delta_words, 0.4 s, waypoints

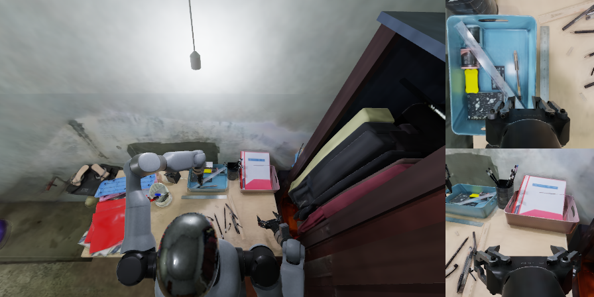R 280 1097 355, -21 59 78, 97 2 25, 102. L -129 1132 581, 2 100 1, 0 1 -100, 35. Camera 1238, 1 79 62, 100 -2 0

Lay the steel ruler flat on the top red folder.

L left 107 down 7 near 64 tipnear 1 ccw 1 tipright 2 open 1
